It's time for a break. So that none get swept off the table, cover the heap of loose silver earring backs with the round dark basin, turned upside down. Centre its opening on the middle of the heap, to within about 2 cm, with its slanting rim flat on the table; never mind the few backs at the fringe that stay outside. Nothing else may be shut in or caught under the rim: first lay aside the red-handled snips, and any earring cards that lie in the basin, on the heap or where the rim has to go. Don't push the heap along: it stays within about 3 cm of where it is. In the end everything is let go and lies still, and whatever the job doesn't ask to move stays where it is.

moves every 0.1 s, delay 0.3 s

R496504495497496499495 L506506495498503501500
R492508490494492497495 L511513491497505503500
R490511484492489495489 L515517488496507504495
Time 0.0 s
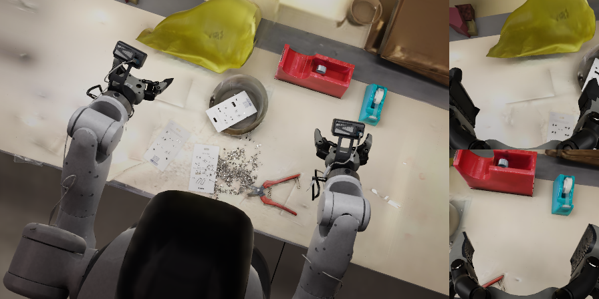C584 R572814300515558580598498482121e544809179 L454808338537558572589501455121e408805225

R487513481490487494492 L515519487496507504495
R486515480489486494487 L515519487496507503494
R485515480489485494491 L515519487496507503500
R485515480489485494487 L514519487495507504500
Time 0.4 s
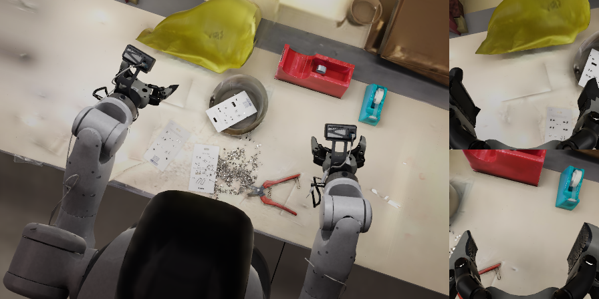C584 R568818295508566574600491497110e548808176 L459813334540563567585502448117e407805225

R485515480489485494492e528489490 L515518487495507504500
R485515480489485494488e532487491 L516517488496507503495
R486516478489485494491 L516516488497507503495
R486516479489485494487 L515517488496507503494
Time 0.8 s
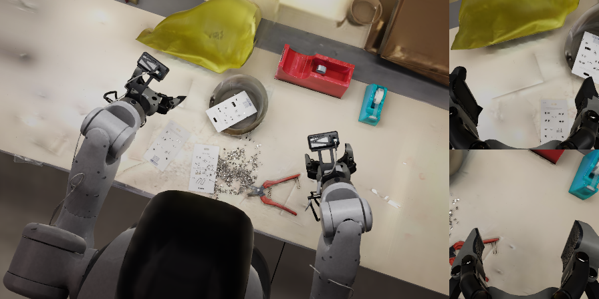C584 R561825287499577564597486519095e555805173 L464820329542569559580503440114e407805225

R485515479489485494491e530485498 L515517488496508504500
R485515480490485494488e535482501 L515517489496507504495
R488515479489485493492 L515516489496507503500
R486515479489484493487 L515516488496507503500e496499509
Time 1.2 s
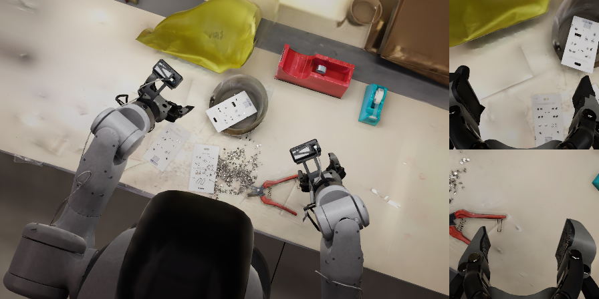C584 R555831278493586550590483541080e565801171 L470827324544574551573503432107e407805226

R485515481489485494491e526485511 L515516488496507503500e496499509
R485516480489485495487e528483514 L515517488496507504495
R490516479489485493492 L515517488496507504495
R488515479489485493487 L516516488497508503494
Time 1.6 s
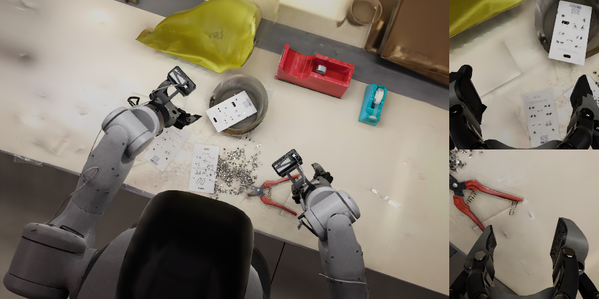C584 R548838270491593535577485561065e575796174 L476833319545578542566502425104e407805229

R487515481489485494491e533474528 L515516489497507503500
R495509489493490495495e526477522 L510510493498504502500
R498507491495492495492 L509508494498504502500e498499509
R494508489494492496492 L509509494498504502500e498499510
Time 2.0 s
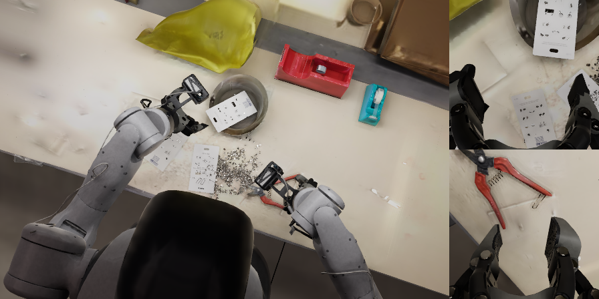C584 R542844261492598518562490578050e584790180 L481840315545582534559501419097e407804231

R492509488493491497495e512487520 L508510493498504502500
R497505493496494497500 L506506495498503501500
R499504496497495498493 L505505496498503501495
R497505494497496498493 L505505497499503501495
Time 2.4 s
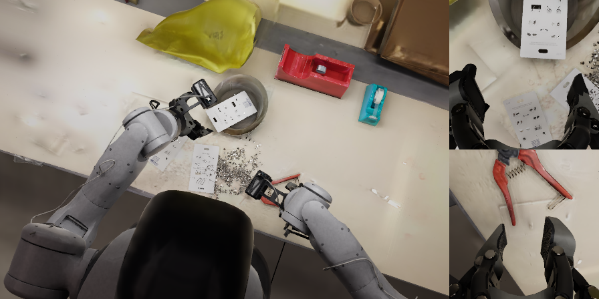C584 R540848256496599509552494585043e590784187 L484844312545584530555500416097e407804234

R497505494497496498500e506492513 L506506496499502501500
R497504495497496498500 L506505496499502501500
R498503496497496498500 L506504496499502501500e497498509
R497504495497496499500 L505504496499502501500e496498510
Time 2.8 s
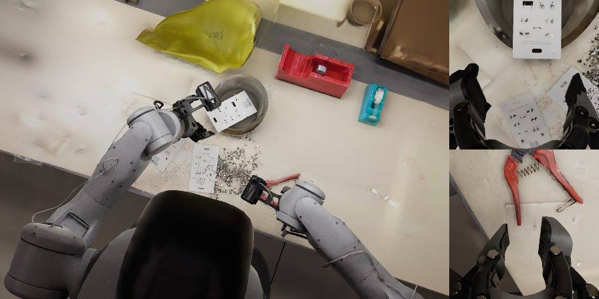C584 R538850254498600505547496588036e592781192 L486846311544586526552500414093e408804235

R498503496498497499500 L503504498499502501500
R499502498e504493508 L502502499
Re503494507
hold
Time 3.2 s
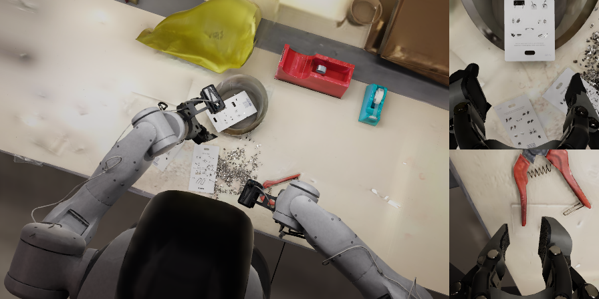C584 R538851252500600502543499590036e594780196 L488847309544587524550499413093e407804237

hold
hold
hold
hold
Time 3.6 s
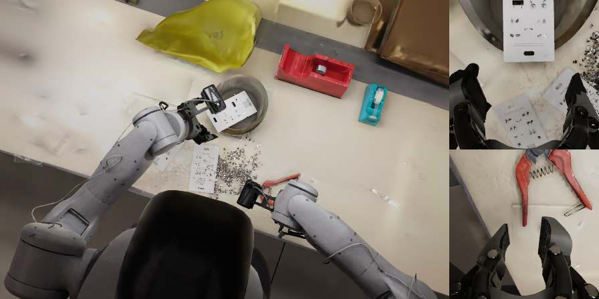C584 R537851252500600501542499591036e594778197 L488847309544587524550499413093e407804238

R500509500 L504507502
R501518501500501500500 L508514504
R501523499 L510518505
R500524499499501500500e500499507 L511517505
R500522499e501497509 L510516505
R502520501500501499500 L509514504
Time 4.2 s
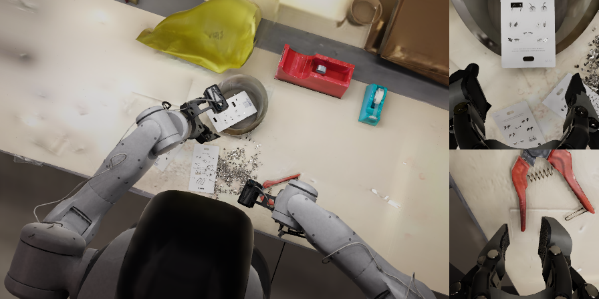C584 R538856253500600502543498590036e594779197 L490852311544587523549498413093e409804239

R501511501500501499464 L505508502500500501467
R499504499500500500464 L502502501500500500467
R499500500500500500477 L501500501501499500478
R499500500500500500490 L500500501501499500486
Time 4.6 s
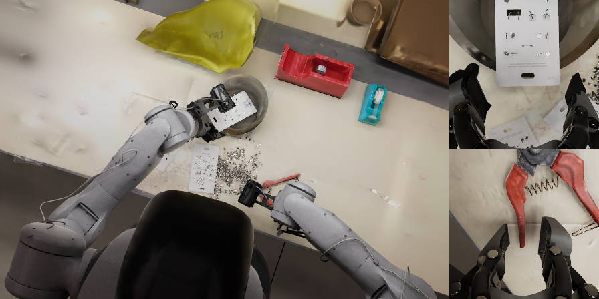C584 R538864253500600501545499589024e593779199 L493857312544587523549498413082e412804240

R499500500500500500490 L500500500500500500486
R499500500500500500490 L500500499500500500486
R499491500 L499484499501500498490
R499481499 L497468498502500496490
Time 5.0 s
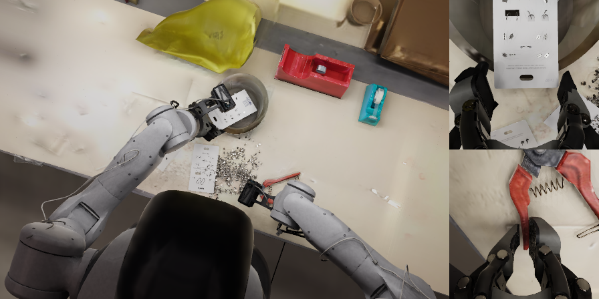C584 R538864253500600501545499589010e593779199 L494857312544587524549499413075e412804240

R499469502 L496452499504499493490
R501463504e511480506 L494446499505499492490
R501476505e509484506 L496465500503500495490
R503491504 L497488501
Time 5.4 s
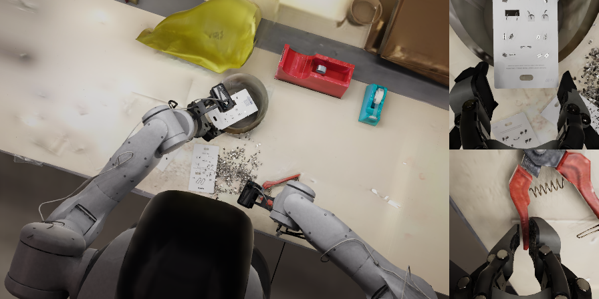C584 R538858251501600500545500589010e594777199 L493846311548584526549499413075e410804239

R501499500 L498500500
hold
hold
hold
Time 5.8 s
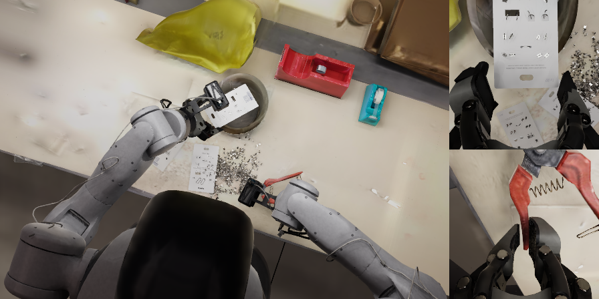C584 R538852253500600501545499589010e597774200 L493838311552581528549499413075e407804237

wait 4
R506500499 L488500503
R513501498 L477500505
R517501497 L470500507
R518501497500499500490e510483492 L471499506
R518500497e509482493 L470499507
R519500497 L470499507e475492500
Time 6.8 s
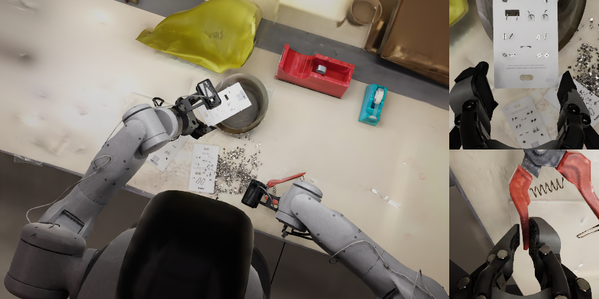C584 R542853252501600501545499589010e598771198 L485838313552581527549499413075e403803237

R518501496 L470500507e474491500
R518501496 L470500507
R519502496 L470501507
R519502497 L470502507
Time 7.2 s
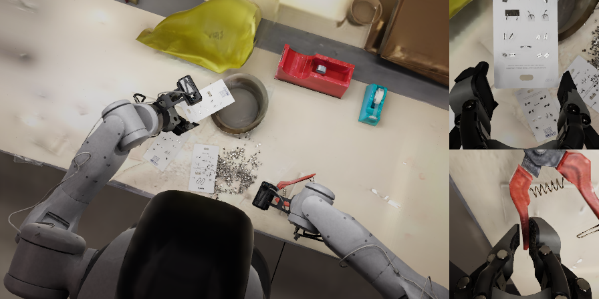C584 R549853251500600501544499590010e601766195 L474837315552581528549499413075e395800236

R519501497500500500490 L471507507
R519501497 L471510507
R520501497 L472515506500498500490
R520502498 L473517506500497500490
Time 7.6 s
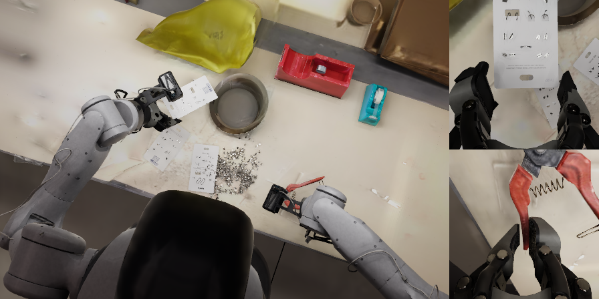C584 R555853249500600501543499590010e603763191 L462838318552581528548499412075e388798234

R519504498500500500490 L476522505500496500490
R518506498 L478523506500495500490
R516509498 L482526504500496500490
R515511497 L484528504500496500490
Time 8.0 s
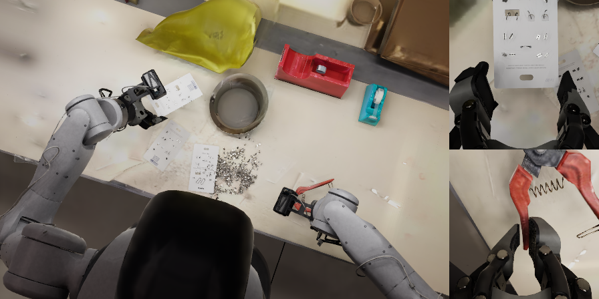C584 R562854247500600501543499590010e604760187 L453843320552580530551499414075e384796232

R512514496 L487529503500496499490
R510516495 L488529503500496499490
R507516496 L489528502499496500490
R504515497 L490526502499497500490
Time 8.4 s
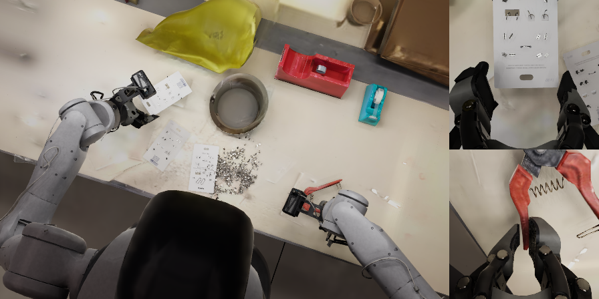C584 R568858247500600502543498590010e604759185 L447853323551579534556500417075e383796229

R501509498500499500524 L495516501500498499518
R500504498500499500524 L499506500500499500518
R499501499500500501520 L502501499500500500514
R498501498499500501505
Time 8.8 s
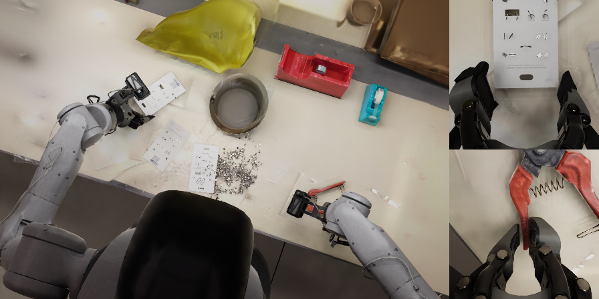C584 R570863246501600502543498590013e604759185 L442862324550579536559499420077e384796229

R499501498
hold
hold
R498486500 L501495499
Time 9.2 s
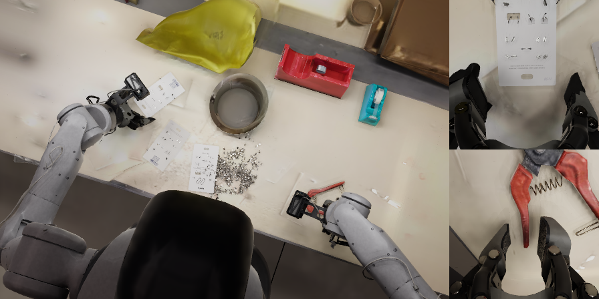C584 R570863246500600501542499591034e604759185 L442862324550579536560499420091e384796228

R497471501 L500490499
R498475505 L499491501
R491483510502493499500 L497488501
R481486512501486500500 L497483500
R473490517501483501506 L498476501
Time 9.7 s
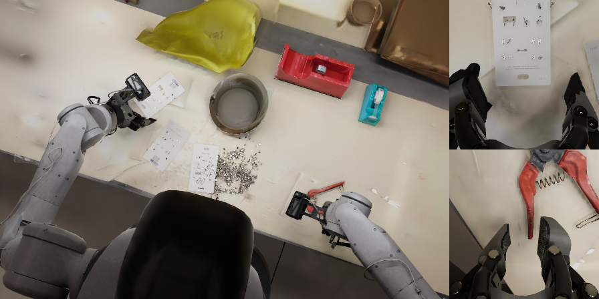C584 R569856246500600500542500591034e604758185 L443860323550579536559499419091e384796228

R473496518501483500506 L498474501
R471499518501483500507 L503474502
R471500516500484500500 L507475503
R472500515500484500506 L511481504499498500500
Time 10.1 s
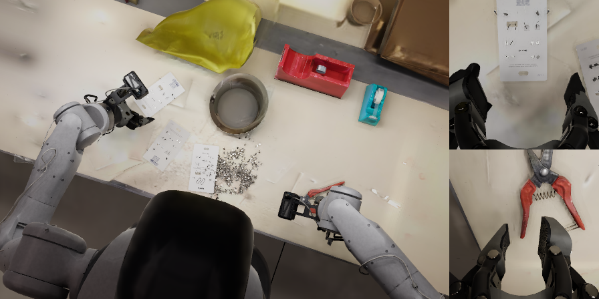C584 R561853250500600501522499597039e603761190 L443852322550579535559499419091e382795228

R472501515500484501500 L511485505498495499500
R472501515500484501506 L514490504497495499492
R472501516500484500500e491503532 L515492503497495499492
R472501516500483500505e491499535 L515493504497496499491
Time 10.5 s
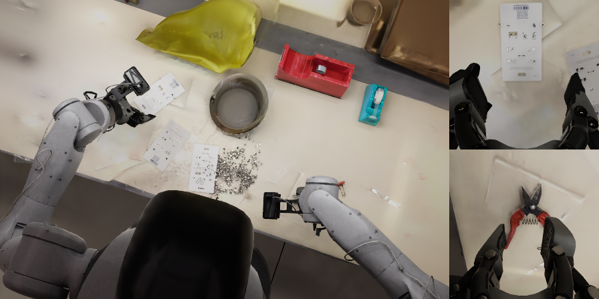C584 R550853255500600500499500600045e600766200 L446845323548580536562497422091e383796229

R473500517501483500500 L515495504497496499495
R473499517501483500505 L515496504498496499494
R472500515500483500500 L515498503498497500500
R472501515500484500506e485494535 L514499503497497500494
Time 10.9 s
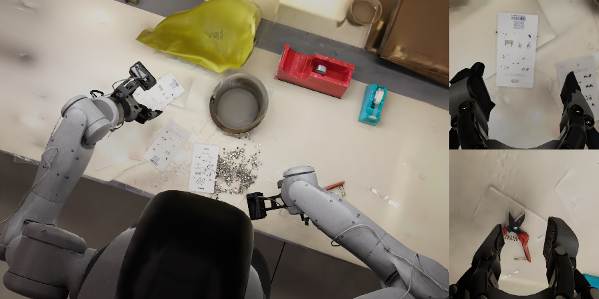C584 R540853261500600500477500597051e597768211 L451843324546582535567493426081e388798231

R472501515500484500500e484490536 L515499504498496499500
R474499516500483499506 L514499505498496500494
R473499516500483500500 L514499503497497500500
R474500516501483499505 L514498504498497500495
